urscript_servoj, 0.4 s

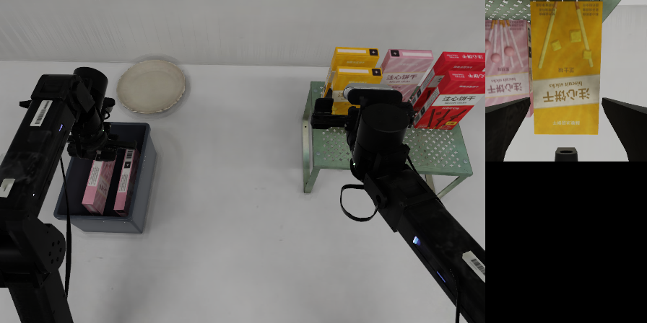R joints 19 90 74 2 21 4, 497 -197 265, 97 -3 -26, 3 100 0, 88. L joints 0 123 120 -82 -9 1, 432 332 102, 5 17 -99, 1 99 17, 17. Camera 62 -6 784, 48 3 -88, 4 -100 -1
servoj([0.3373, 1.5666, 1.2980, 0.0328, 0.3659, 0.0785]) # right
rq_move(1) # right
servoj([0.0051, 2.1479, 2.1023, -1.4347, -0.1578, 0.0256]) # left
rq_move(207) # left

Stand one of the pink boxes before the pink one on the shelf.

servoj([0.4462, 1.3625, 1.1378, -0.0036, 0.4637, 0.1069]) # right
rq_move(0) # right
servoj([-0.0106, 1.9471, 2.2155, -1.5057, -0.1576, 0.0063]) # left
rq_move(226) # left
